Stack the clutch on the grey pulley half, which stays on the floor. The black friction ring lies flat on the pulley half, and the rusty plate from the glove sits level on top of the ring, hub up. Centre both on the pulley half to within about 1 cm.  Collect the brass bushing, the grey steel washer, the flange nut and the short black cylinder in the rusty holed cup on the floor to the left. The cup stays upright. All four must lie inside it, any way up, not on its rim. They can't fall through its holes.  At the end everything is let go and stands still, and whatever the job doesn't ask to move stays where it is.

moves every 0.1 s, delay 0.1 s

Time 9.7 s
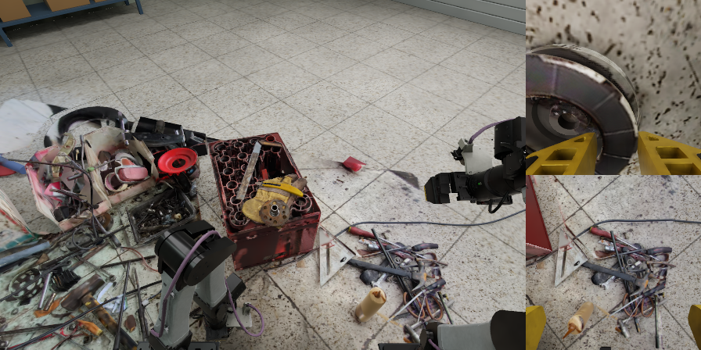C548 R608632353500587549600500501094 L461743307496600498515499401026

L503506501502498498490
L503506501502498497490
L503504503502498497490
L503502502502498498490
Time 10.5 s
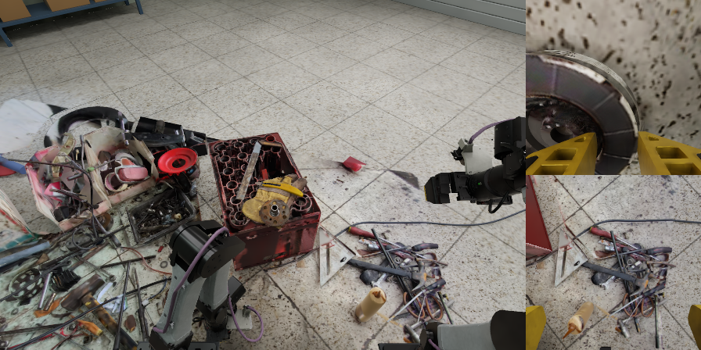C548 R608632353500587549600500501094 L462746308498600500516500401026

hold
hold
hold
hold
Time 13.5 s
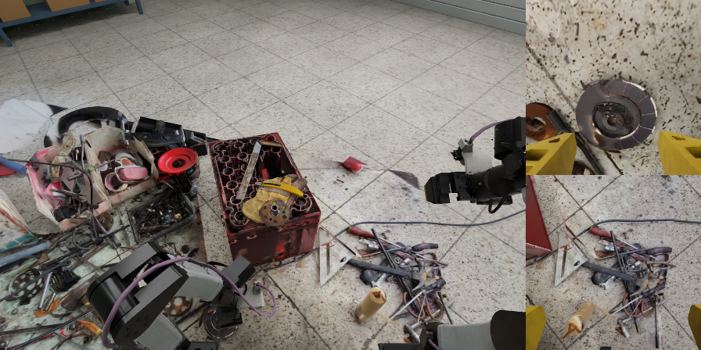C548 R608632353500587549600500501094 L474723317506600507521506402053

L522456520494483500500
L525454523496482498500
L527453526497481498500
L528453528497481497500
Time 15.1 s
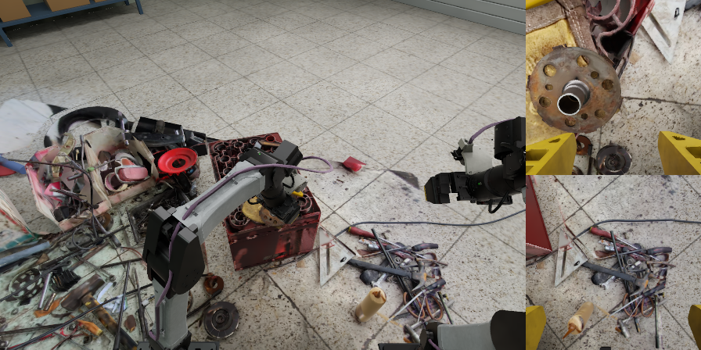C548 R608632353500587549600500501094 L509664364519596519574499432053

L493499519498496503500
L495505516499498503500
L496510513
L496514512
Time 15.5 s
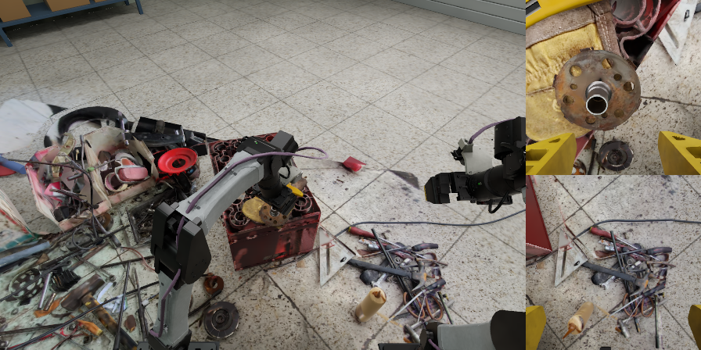C548 R608632353500587549600500501094 L507663369516597517576499435053

L497515512
L498517513
L498519514
L499519514
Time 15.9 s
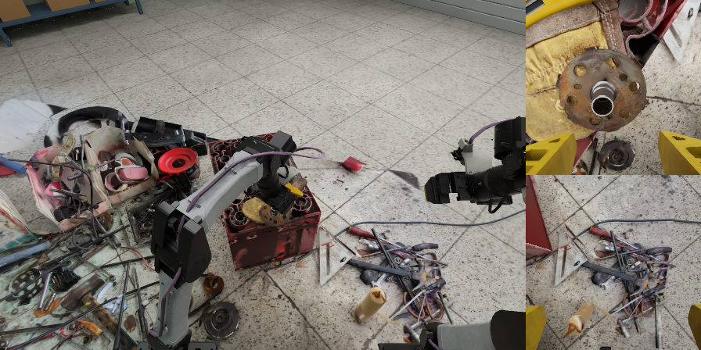C548 R608632353500587549600500501094 L506664369516597517576499435053

L499516513
L499513511
L499512510
L499512509
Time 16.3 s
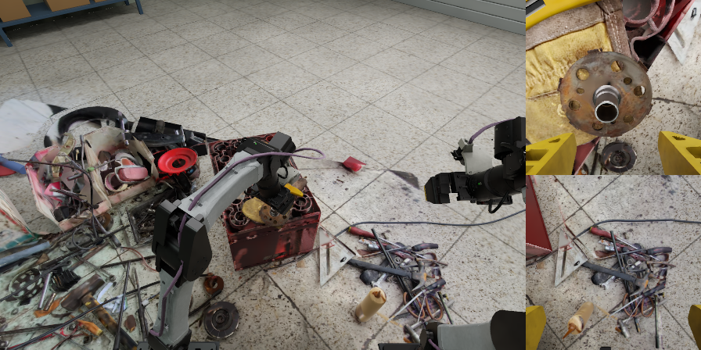C548 R608632353500587549600500501094 L506665371516597517576499435053

L499511509
L499510508
L500507505
L500502502
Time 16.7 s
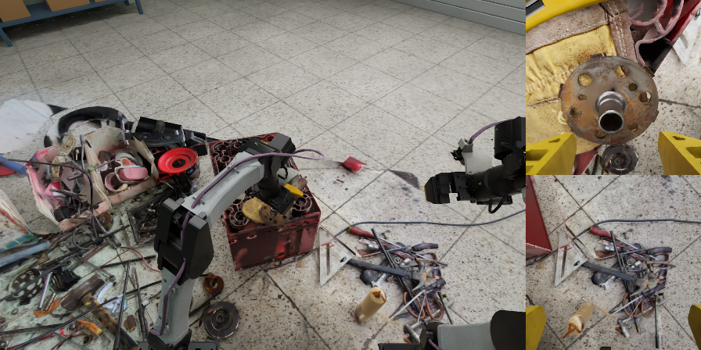C548 R608632353500587549600500501094 L506668372515598516576499435053

hold
hold
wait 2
L500505500500499500500
L500512502
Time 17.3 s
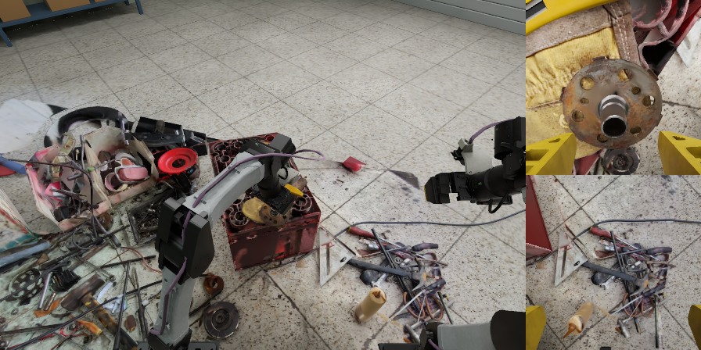C548 R608632352500587549600500501094 L506669373514597517576500435053

L500515503
L501514505
L502510506502499498500
L502508506502499498500
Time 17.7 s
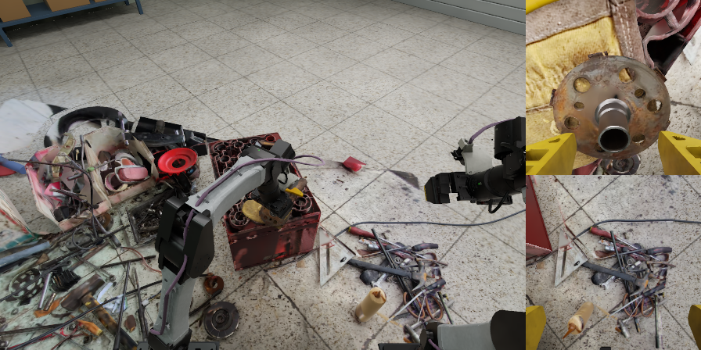C548 R608632352500587549600500501094 L505674373513598516576500436053

L502504505
L502501505
L502499504
L501499502
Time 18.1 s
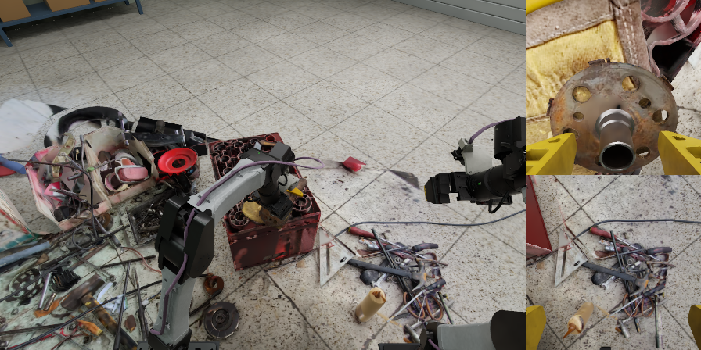C548 R608632352500587549600500501094 L506676374514598517577500436053

hold
hold
hold
hold
L500500500500500500460
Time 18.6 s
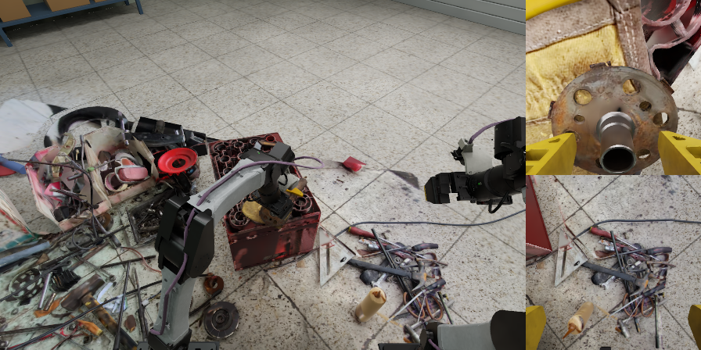C548 R608632352500587549600500501094 L506676374515597517577500436053

L500500500500500500460
L500500500500500500465
L500500500500500500479
L500500500500500500480
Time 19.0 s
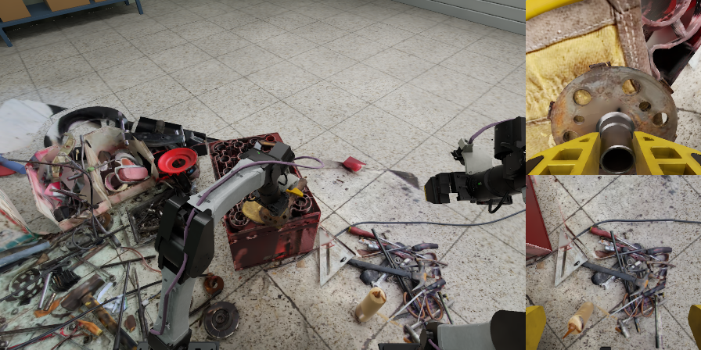C548 R608632352500587549600500501094 L506676374515597517577500436021

L500500500500500500480
L500492500
L500484500
L500475500
L501467502
L501473502
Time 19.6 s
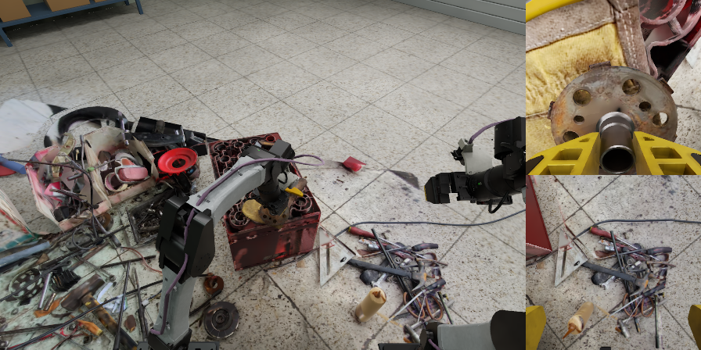C548 R608632352500587549600500501094 L506673374514598517577500436021

L499483500
L498494498
L499496499
L501495501
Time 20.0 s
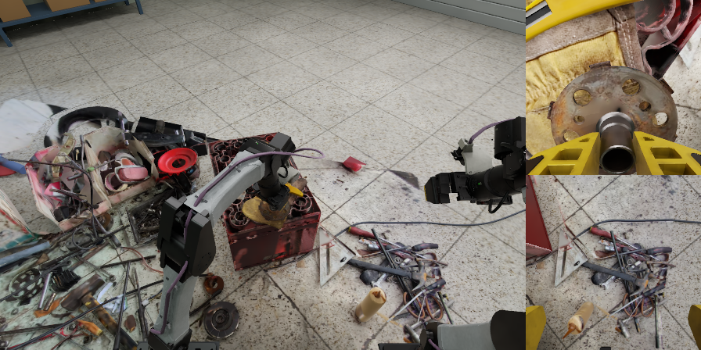C548 R608632352500587549600500501094 L506669374514598517577500436021

L501494502
L502494502
L502494502
L501497501
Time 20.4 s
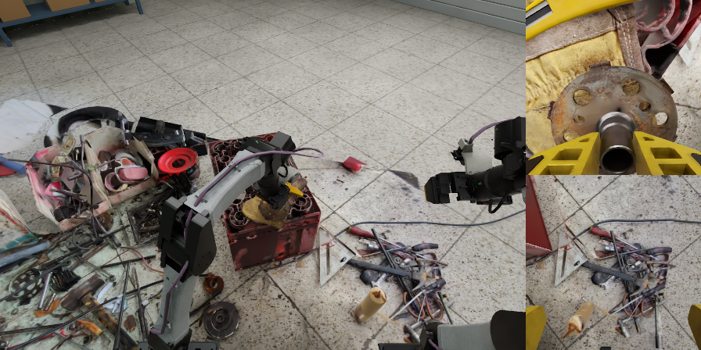C548 R608632352500587549600500501094 L506668374514598517577500436021

hold
hold
hold
L504501486
L507501471
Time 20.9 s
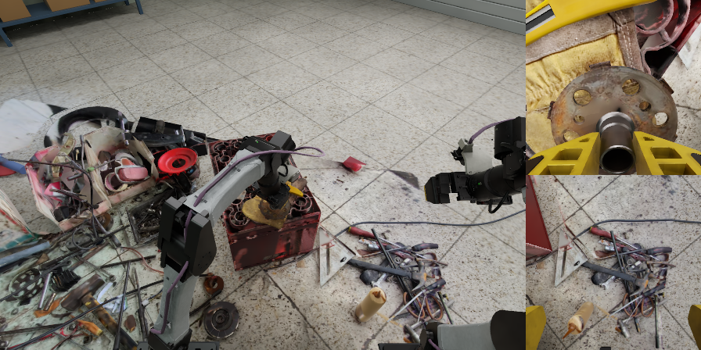C548 R608632352500587549600500501094 L506667374515597517577500436021

L506501471
L508494464
L509488463505500496490
L507490456504499496490
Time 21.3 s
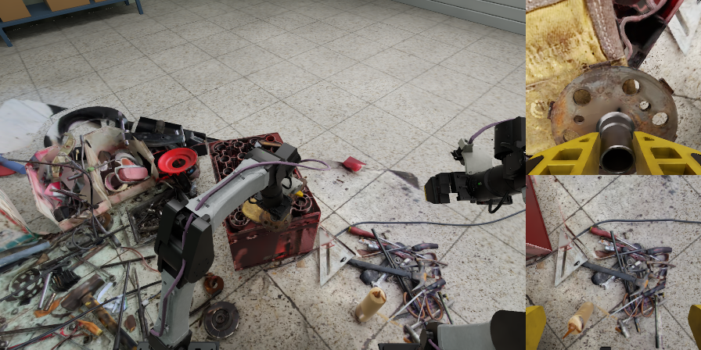C548 R608632352500587549600500501094 L507672365511598513576500436021

L506490467504499497490
L503496469503498497490
L499504469503498498490
L494510461502498499490
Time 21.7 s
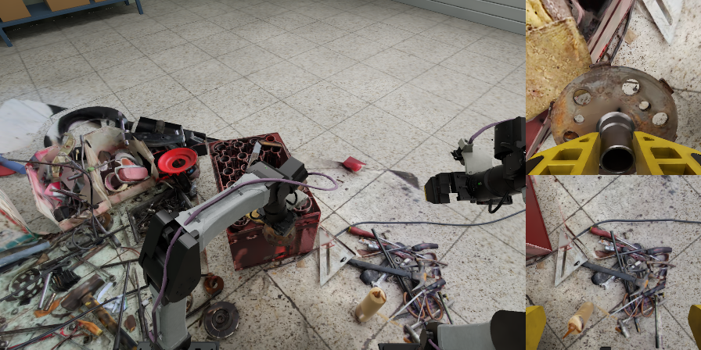C548 R608632352500587549600500501094 L508672354512598514576500435021

L497504469502499498490
L496504472503499497490
L492509475504498497490
L486517469502498498490
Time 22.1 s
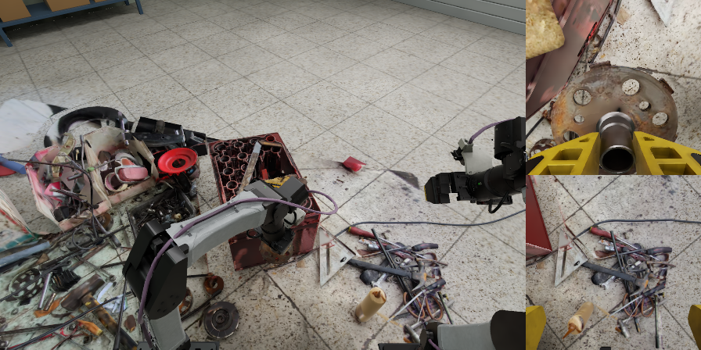C548 R608632352500587549600500501094 L506677343511599513576500435021

L490512476502499498490
L490513480503499497490
L487516483503499497490
L480523478502499498490
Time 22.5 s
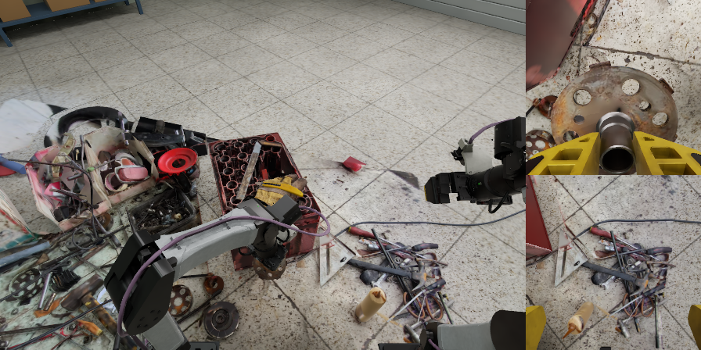C548 R608632352500587549600500501094 L501684335510599512577500436021

L485517483
L485518486503500498490
L485520490503501497490
L478526487502501498490
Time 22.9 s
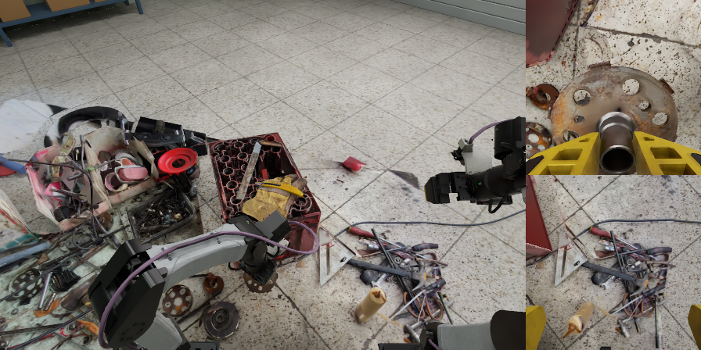C548 R608632352500587549600500501094 L494691329509599511577500437021

L482519490
L481520493
L481522494503501497490
L475528491502501498490
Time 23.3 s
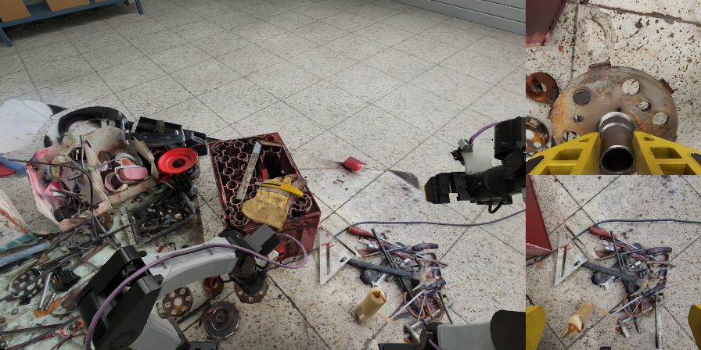C548 R608632352500587549600500501094 L487699326507599511578501437021

L481521492
L482522493501502498490
L482523495502503497490
L476529492501502497490
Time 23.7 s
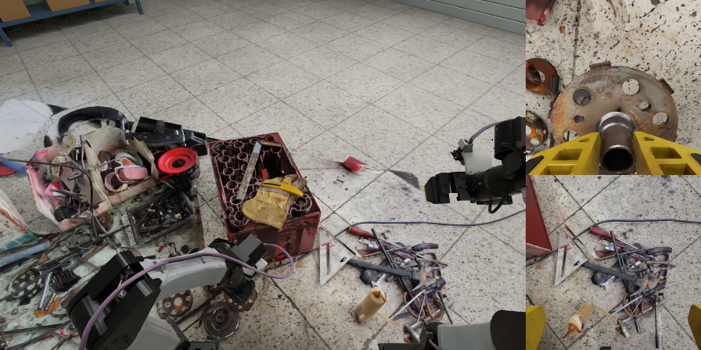C548 R608632352500587549600500501094 L479708323506599510578502438021

L481522492501503498490
L483522493501503498490
L483524494502504497490
L477530492501503497490
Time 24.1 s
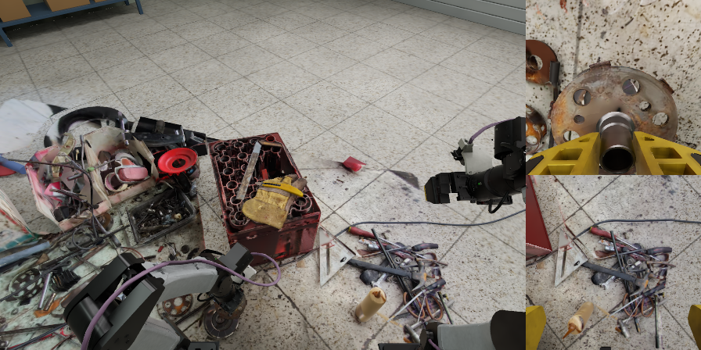C548 R608632352500587549600500501094 L471716320505599509578502438021

L481525491500503498490
L485528491500504498490
L489529494501504497490
L488531494502503498490
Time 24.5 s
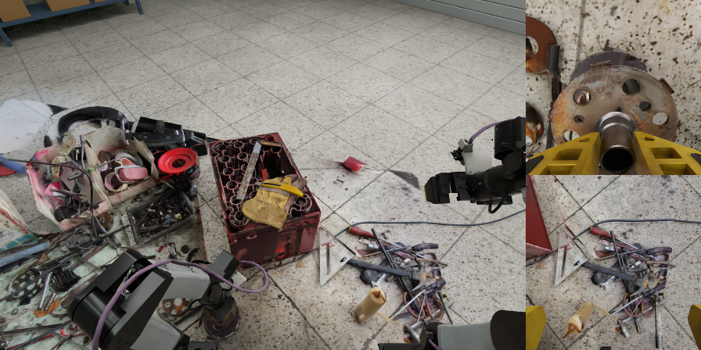C548 R608632352500587549600500501094 L464724318505600508579501438021

L489528494502503498490
L496523499503504497490
L501518502504503496490
L504515503504503496490
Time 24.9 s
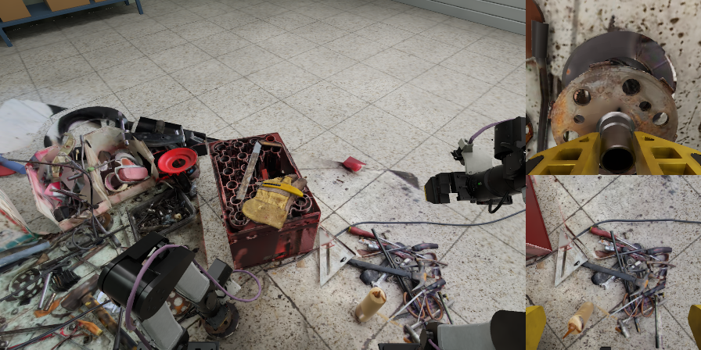C548 R608632352500587549600500501094 L460733315504600506578501438021

L504512500503502497490
L502511498501502497490
L501510495
L500509494
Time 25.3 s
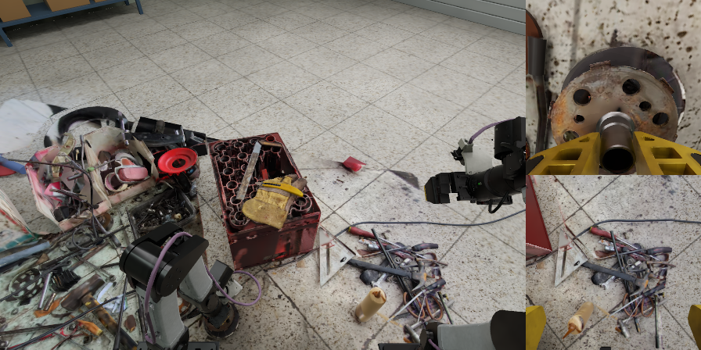C548 R608632352500587549600500501094 L461737317506599509578501437021

L500509493
L499507493
L499505492
L498502492
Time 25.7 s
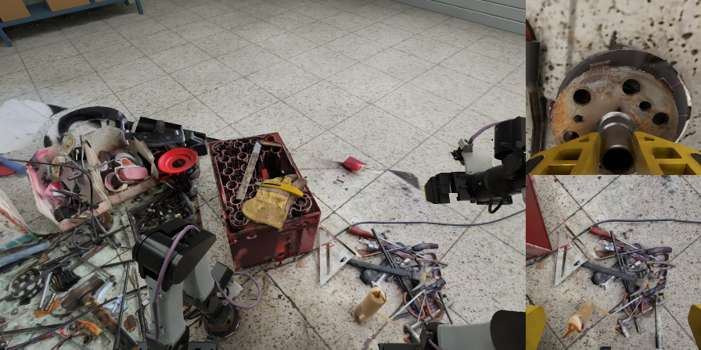C548 R608632352500587549600500501094 L461740318506599510577501437021

L498501491
L497501489
L497501488
L497501489
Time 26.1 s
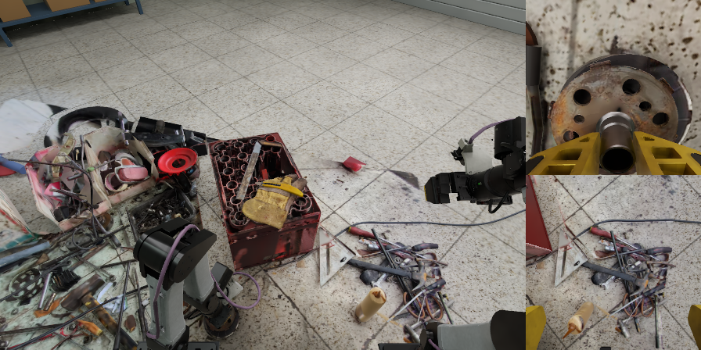C548 R608632352500587549600500501094 L461740318507599510577501437021

L499501494
L500500498
hold
hold
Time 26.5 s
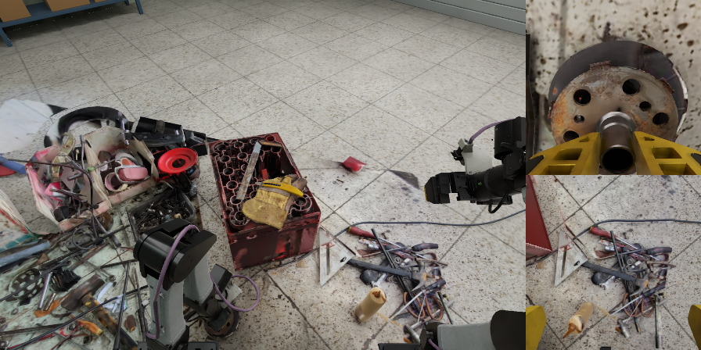C548 R608632352500587549600500501094 L461740316507599509577500436021

hold
L499500499500500501514
L499500499500500501514
L499484499500500501512
L499469500
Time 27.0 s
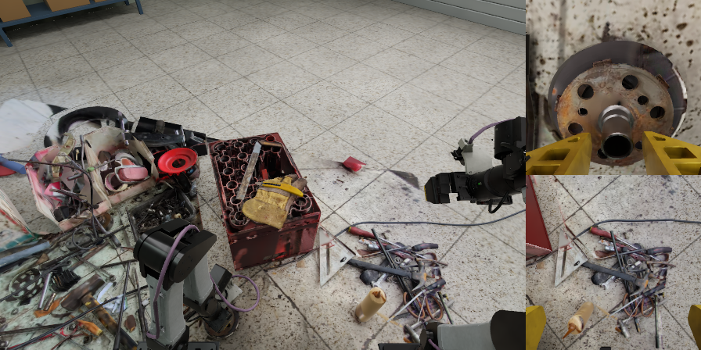C548 R608632352500587549600500501094 L461740316508599509577500436033

L488458510500499501510
L473459515498498502510
L460478514492496505506
L460494510490498505500
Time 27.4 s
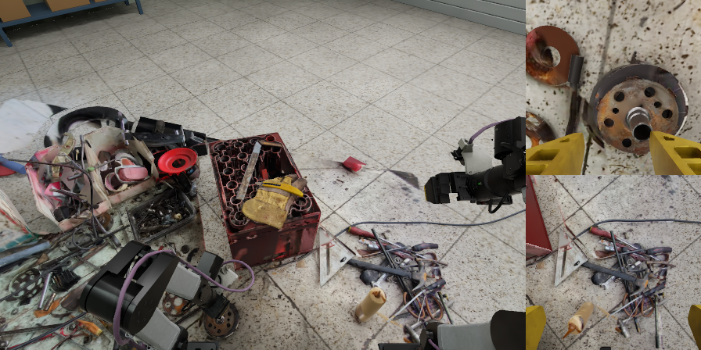C548 R608632352500587549600500501094 L457727324509598517581503441043

L465504510489500504500
L477504508493502502500
L478502517496501501500
L476502523498499501500
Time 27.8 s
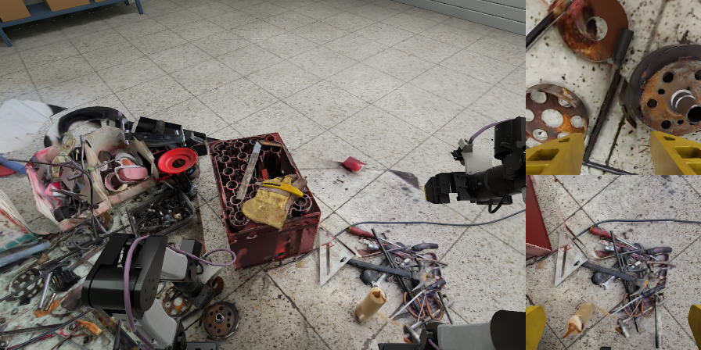C548 R608632352500587549600500501094 L446728328504600508584501445043

L469503528497496501500
L476502522498497501500
L476502521497497501500
L475503520496496501500
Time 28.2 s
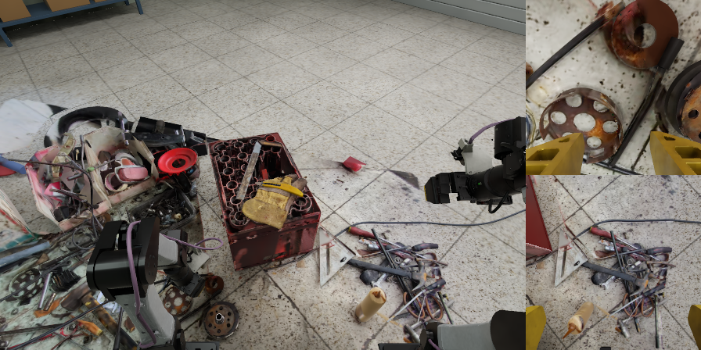C548 R608632352500587549600500501094 L437729337503600508587501451043

L469505524495494501500
L475503519497496501500
L475503518496496502500
L474503518495496502500
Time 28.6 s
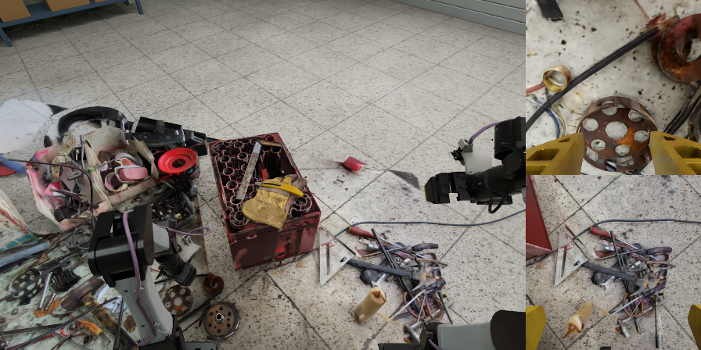C548 R608632352500587549600500501094 L428730345503600506590501457043

L468505523494494502500
L473503518496495501500
L474503515495494501500
L474504514494494501500
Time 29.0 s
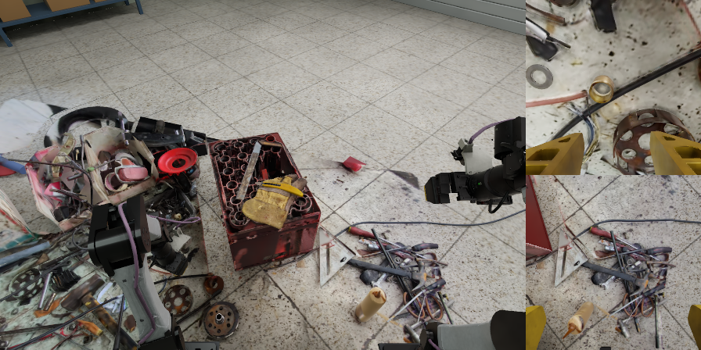C548 R608632352500587549600500501094 L419731353501600505593501463043

L469506520493493501500
L475505515495494501500
L477511512495495501500
L481517508494496500500
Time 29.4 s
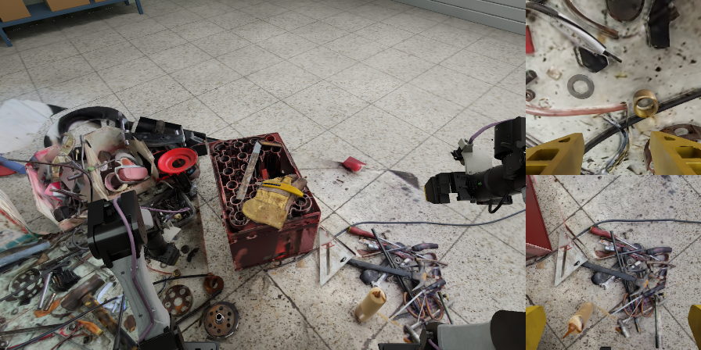C548 R608632352500587549600500501094 L410733361500600504595502469043

L480521511494496500500
L481518509495496500500
L488516504496497500500
L494515500497498500500
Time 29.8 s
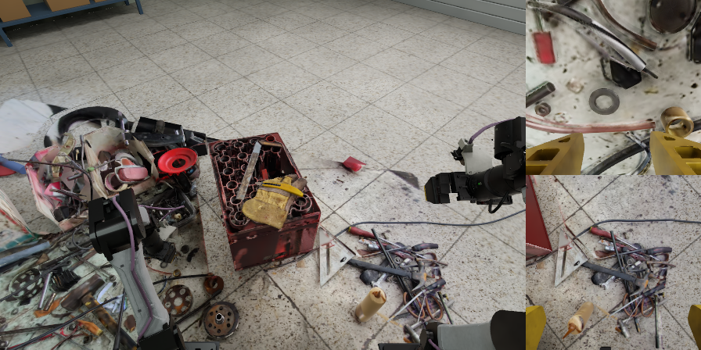C548 R608632352500587549600500501094 L404739365500600501596500472043

L499516497497499500500
L499515497
L498513500
L497512501
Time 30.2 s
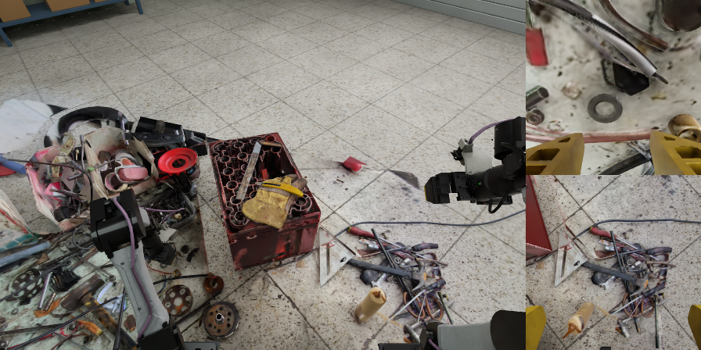C548 R608632352500587549600500501094 L403743365501600499596499473043

L497512501
L497512501
L497510502
L497506502
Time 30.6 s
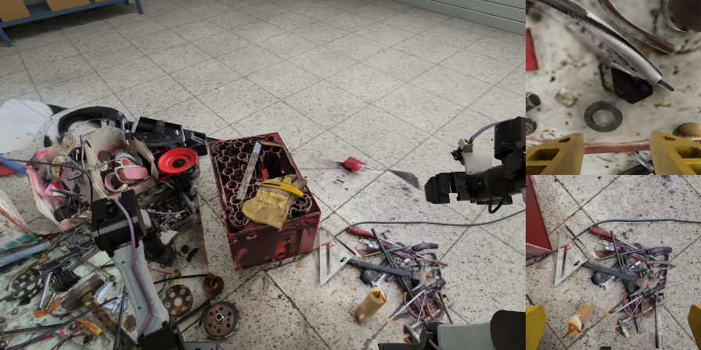C548 R608632352500587549600500501094 L404746364501600499596499473043

L497504502
L497502502
L497502502
L497502501
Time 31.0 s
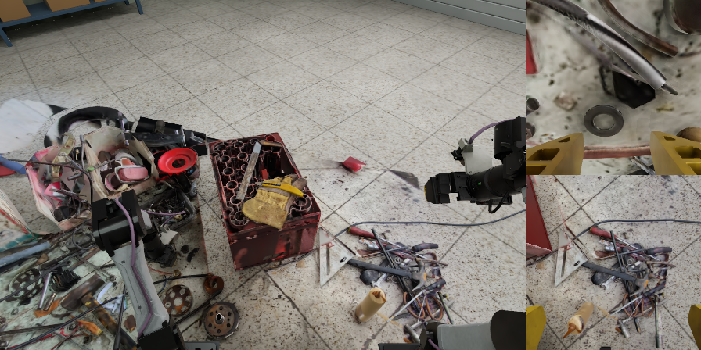C548 R608632352500587549600500501094 L403747365501600499596499473043

L498502500
L499502498
L500502498
hold
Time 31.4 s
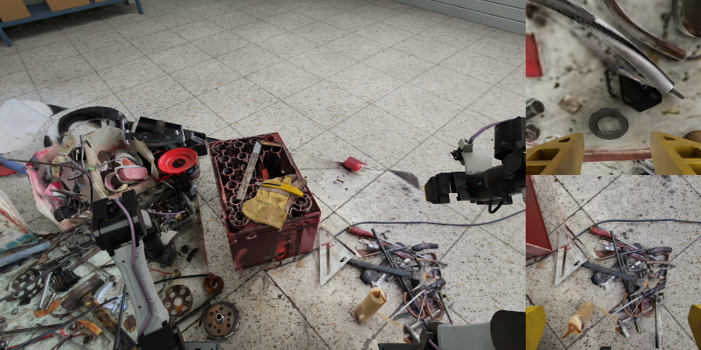C548 R608632352500587549600500501094 L403747365500600499596500473043

hold
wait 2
L498502500
L495506500
L495507500
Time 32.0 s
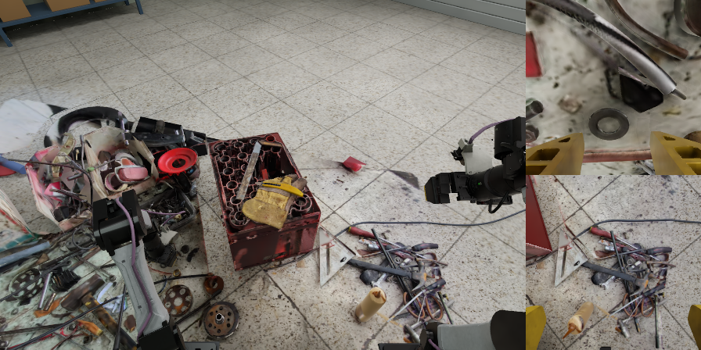C548 R608632352500587549600500501094 L402748365500600498596500473043

L496506499
L499503500
L499501502
L499500503
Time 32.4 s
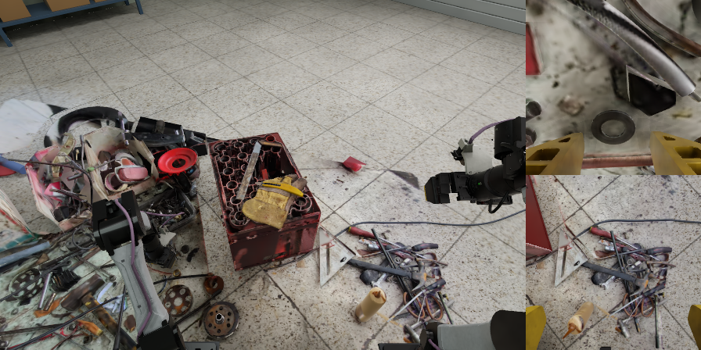C548 R608632352500587549600500501094 L401749364500600497597499475043

L499500503
L499500503
L499501502
L499503502
L500506502
L500508501
L500509501
L500506501500501500460
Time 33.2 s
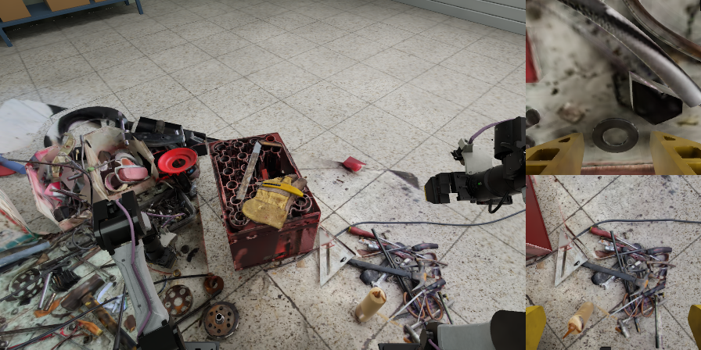C548 R608632352500587549600500501094 L401751365500600498597499474043

L500504501500501500460
L502504499499500500472
L502504499499500500472
L502504498499500500472
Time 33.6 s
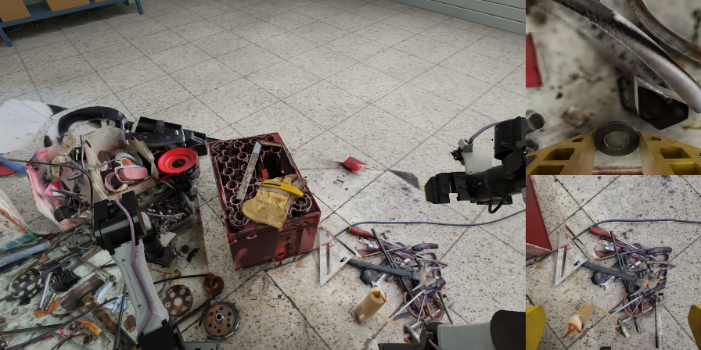C548 R608632352500587549600500501094 L401751365499600498597500474028

L502491498
L502477499
L505459494
L507441489
L513441480
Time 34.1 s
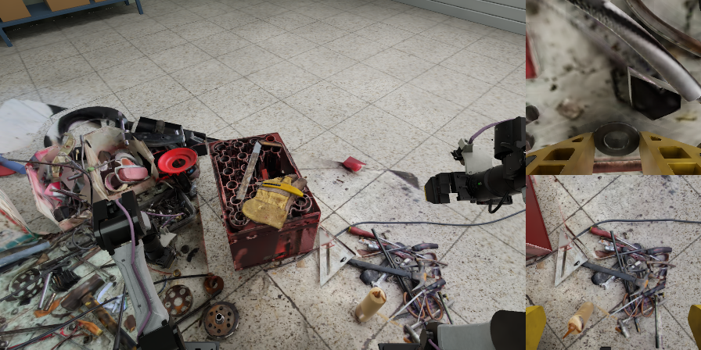C548 R608632352500587549600500501094 L402749363500600496597499474028

L517451474
L521469468
L524482464
L524486468
